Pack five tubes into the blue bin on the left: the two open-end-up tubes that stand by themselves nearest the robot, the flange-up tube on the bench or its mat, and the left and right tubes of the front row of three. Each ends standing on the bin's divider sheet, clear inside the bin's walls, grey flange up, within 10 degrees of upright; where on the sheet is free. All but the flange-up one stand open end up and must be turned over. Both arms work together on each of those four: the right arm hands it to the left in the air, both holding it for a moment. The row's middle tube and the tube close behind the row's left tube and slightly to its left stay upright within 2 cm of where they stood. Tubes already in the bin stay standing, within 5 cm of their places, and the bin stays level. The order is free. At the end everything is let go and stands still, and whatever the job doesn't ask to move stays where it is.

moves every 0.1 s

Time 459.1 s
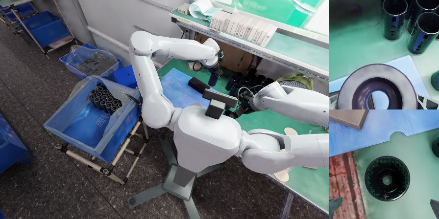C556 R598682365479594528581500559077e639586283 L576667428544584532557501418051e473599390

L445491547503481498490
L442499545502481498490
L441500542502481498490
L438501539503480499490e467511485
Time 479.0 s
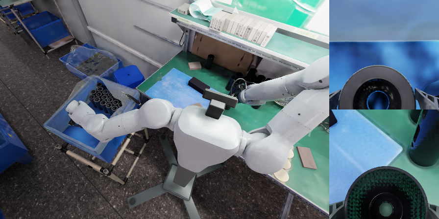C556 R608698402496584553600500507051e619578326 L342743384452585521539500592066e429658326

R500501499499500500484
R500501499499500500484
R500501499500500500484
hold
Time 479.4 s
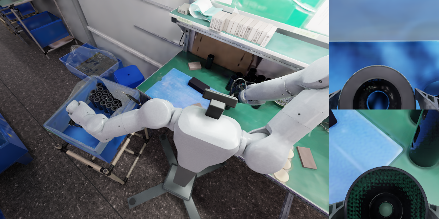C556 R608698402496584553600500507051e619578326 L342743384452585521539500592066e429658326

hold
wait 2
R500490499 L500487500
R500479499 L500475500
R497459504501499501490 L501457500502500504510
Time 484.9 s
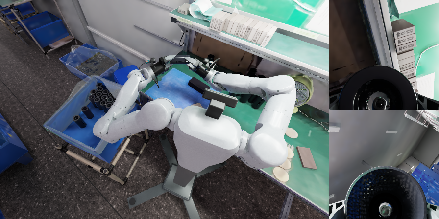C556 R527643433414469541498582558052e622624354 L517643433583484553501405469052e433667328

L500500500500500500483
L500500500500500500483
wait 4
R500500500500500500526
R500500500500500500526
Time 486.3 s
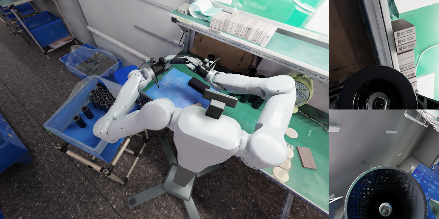C556 R528643433414469541498582558075e623623353 L517643433584484553501405469052e434667327

R518506491 L471500499
R532512487498502498500 L451505503498495502490
R541515484497503497500 L440511504496490504490
R545516486494508492500 L432521506493482508490
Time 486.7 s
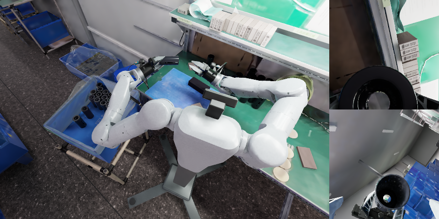C556 R539648428414474544503584555075e631621347 L498647433579490560508404473052e434666319

R545515489491512488500e527469466 L430529508491477512490e501485460
R541510491489514486500e524464462 L433532506490475514490e502482462
R538509493488515484500 L437534505489475515490
R534506493489515485500 L438533502489475515490
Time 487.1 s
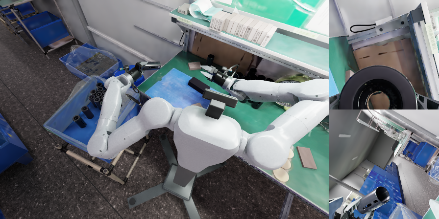C556 R555655425422501563531588537075e640608333 L471660436552514584533406495052e436661305

R533505494489515484500 L437532499489475515490
R531506494488515484500e512481463 L436531494488477516490
R530504494489515484500e511487465 L435531491488478517490
R529503493489515486500 L434530487488479518490
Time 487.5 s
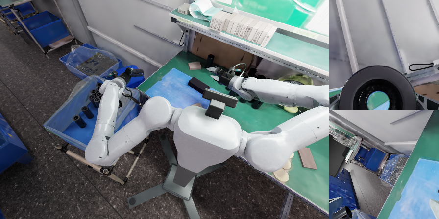C556 R566659423439527574554583515075e644601321 L447672435521535591549416522052e438657298

R528504493489515485500 L435530483487480517490
R528506493489515484500 L435528479487482517490e504498492
R527506493489514484500e499491487 L435527476487483517490e505503494
R526507492488514483500e500496493 L435524472488483517490
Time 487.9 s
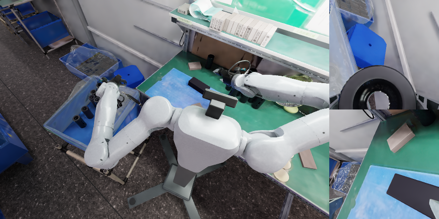C556 R579663420466552578573568487075e642593314 L421685426485554583558437551052e439656294

R526506492488515485500 L437524469487484517490
R525507492488514485500 L439526463486484516490
R525507492488513484500 L441525461486484516490e505505496
R526507493488514484500e495503517 L444524456485485516490e507510496
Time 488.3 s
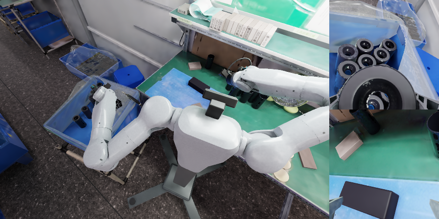C556 R593667416501572570580541456075e638589317 L392695409450561562555468577052e440654292

R525510493488514484500 L448523455487486514490
R525514494488514485500 L448527455486487512490
R527516496488514485500e485503530 L448533454484487509490
R527520499489513486500 L456541466484491502490e495509514
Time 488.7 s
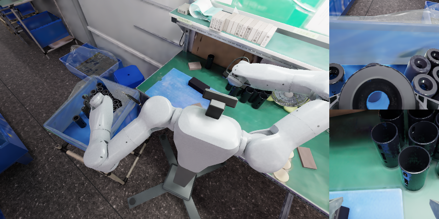C556 R605672414531579553575515435075e634591326 L372707391432563538544493590052e439654293

R526524502490511488500 L463547477485494495490e492514522
R523526505493507491500e495518525 L474551492490496488490
R520526507495505494500e504526521 L482552502492498485490
R513525506497503499500 L488547505493499487490
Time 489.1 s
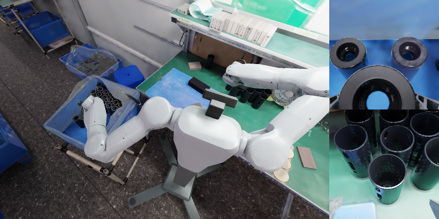C556 R614681416545578543569501427075e632596335 L362728388442578525539500592052e435658304

R509519506 L491541504495500490490
R505510503 L494533503497500493490
R502505500e510518502 L496528501497500495490
Re511519501 L498520502498500497490
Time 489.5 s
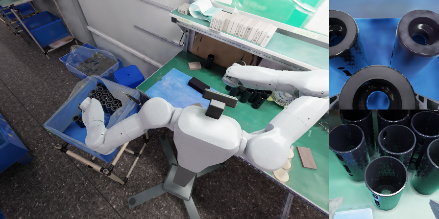C556 R615684418545578543569500427075e633601336 L360741389450584521539500592052e433660312

R499504499 L498514501499500498490
R500502499 L499506501
hold
hold
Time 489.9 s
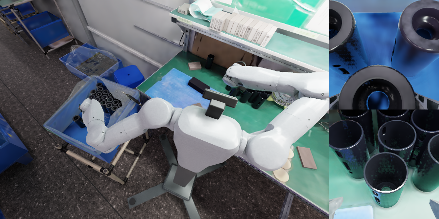C556 R615684417545579543569501427075e635603336 L360743389451585521539500592052e432661314

hold
hold
hold
hold
hold
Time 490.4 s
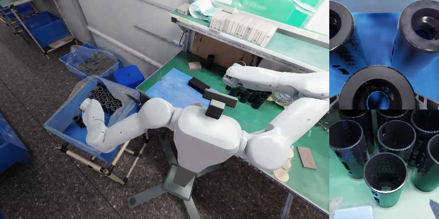C556 R615684417545579543569500427076e635603336 L360743389451585521539500592052e432661314

R507512506 L500500500500500500516
R513523513 L500500500500500500516
R517531513 L500500500500500500512
R516531513
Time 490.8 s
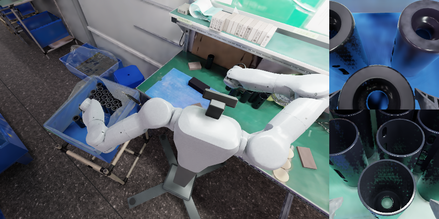C556 R620692423544578543569501427076e635608339 L360743389451585521539500592066e432661314

R512525510
R509519507e500515506
R504509504499500500460e501510504
R500504501499501500460
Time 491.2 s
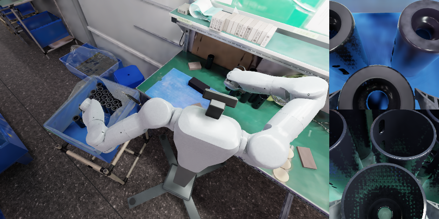C556 R623698425545579542568500427057e635612341 L360743389451585521539500592066e432661314

R499500500500500500472
R499500500500500500484
R499500500500500500484
R499500500500500500484
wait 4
R498491499 L500488500
R495481497 L500476500
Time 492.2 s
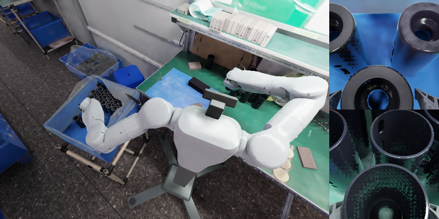C556 R622697424545579541568499427052e635611340 L360741389451585521539500592066e432660313

R488463497501499501490 L500457500502500503510
R484452497502498502490 L502446498503500506510
R472443502508493507490 L507446498506500511506
R463442504512489512490 L510452498508500515500
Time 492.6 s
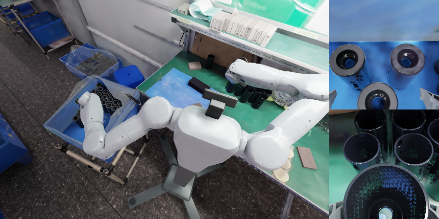C556 R615682423539580546571505430052e636605336 L361723389444579524539500592075e434657305

R458449506515486516490e521501471 L524460507511503511500
R457458508516485517490e522510474 L535462518513506505500
R457470508516485519490 L545465530515508499500
R458475508516485519490 L550469537516510495500
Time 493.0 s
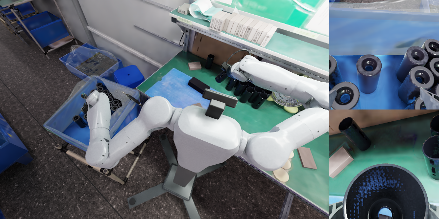C556 R593662427503571571579542455052e644607325 L376706398441568544547485587075e440658295

R460479507515485518490 L554473541517511492500
R459481507515484518490 L554474541516511490500
R458484507515484519490e506508493 L556474539516512489500
R459486506515485519490e503505498 L558473537516513488500
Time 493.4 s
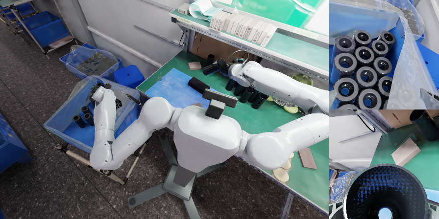C556 R577655430471552580572567482052e648612321 L396697413457563565556462574075e442662294

R460488505514485517490 L560474531515513487500
R458489505514484517490 L561472528514514486500
R457493505514484518490 L563472523514515485500
R456495504514485518490e488509526 L563471521514515485500
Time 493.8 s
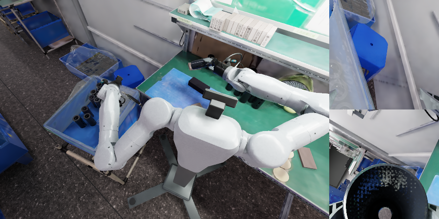C556 R559648432443522579553584515052e648619325 L421687425485554583558437551075e444666295

R455497503514485518490e482507533 L564471516513516484500
R454498503515484516490 L565471513512517483500
R456498503514484516490 L565470509512519483500
R459501503512486516490e469520539 L565470506512520484500
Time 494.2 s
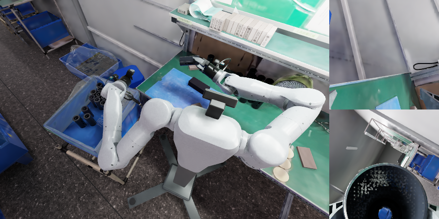C556 R541644433425489565524587542052e641625338 L448675431518537591550417524075e446670297

R464500502510488514490e467512536 L564470501512521484500
R467502501509489509490 L563469497511523484500
R476500501507492507490 L560469493511523485500
R482501502505495506490 L556470490511523486500
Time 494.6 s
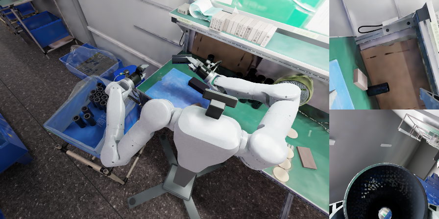C556 R530642433420467550501583556052e629631350 L474662430552514584533406495075e447674301

R489502501502497503490 L553472489510523486500e489498516
R495503500 L549474489509522487500e485493519
Re494488503 L542482490506519491500
Re494486504 L536484492506516492500
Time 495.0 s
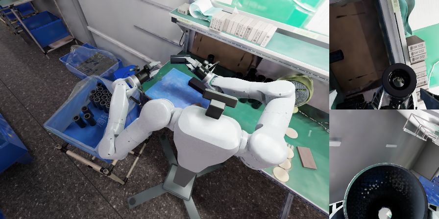C556 R527643434420464548497582557052e625629353 L494651425576492564511404475075e443674308

L526486494505512494500
L520490496503509495500e487488512
L510494498502504497500e488486505
L504504499
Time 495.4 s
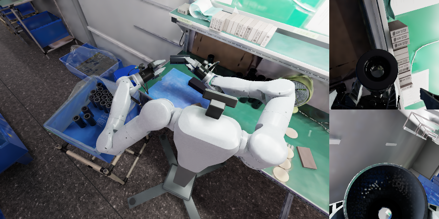C556 R527643433420464548498582557052e624628353 L502646423583483553501405469075e439672314

L500502500
hold
hold
hold
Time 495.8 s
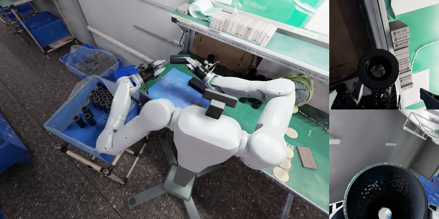C556 R527643433420464548498582557052e624627353 L502646423583483553501405469075e439672314

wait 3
L509498505
L517496510
L526494513e488490522
L528493515e487489526
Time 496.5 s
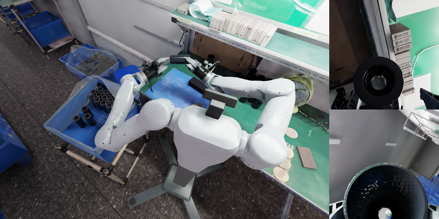C556 R527643434420464548498582557052e624627353 L508645428582483554501405469075e437670319

L527496512
L523496511
L517496508
L512496506
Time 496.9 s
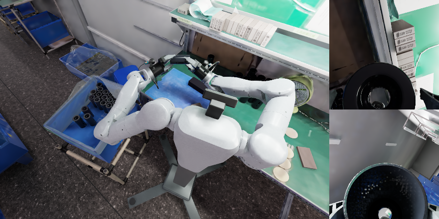C556 R527643434420464548498582557052e624627353 L516644432583483554501405469075e434668326

L506497503500500501460
L502499501500500501460
L500498500500500500471
L500499500500500500483
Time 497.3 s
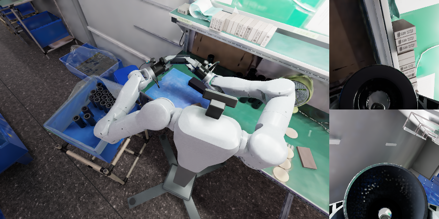C556 R527643434420464548498582557052e624627353 L517644433583484554501405470052e434668328

L500499500501500500483
L500499500501500500483
hold
hold
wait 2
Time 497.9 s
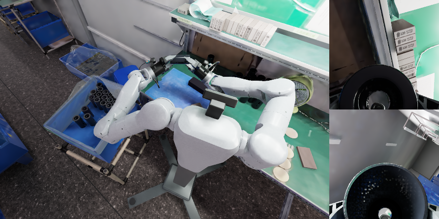C556 R527643434420464548498582558052e624627353 L517643433583484554501405469052e434668328

R500500500500500500526
R500500500500500500526
R500500500500500500519
hold
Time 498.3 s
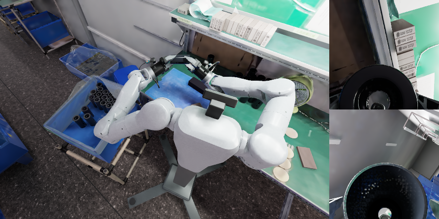C556 R527643434420464548498582557076e624627353 L517643433583484553501405469052e434668328

hold
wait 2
R507503495 L486500500
R514506491 L472499499
R525511486500501499500 L452505502498495502490
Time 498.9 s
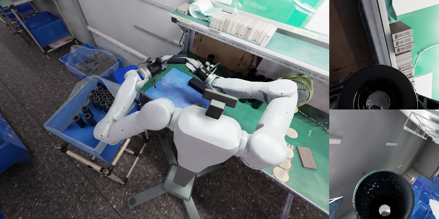C556 R530644431419464547498582557076e627627351 L510643432583484553502405469052e435668324

R531513484 L442510502496492505490
R541514483497503495500e523481478 L433520503493484509490
R548515483495505491500e526472472 L431526503492479511490
R552510484495506487500 L431531501490476512490e503481457
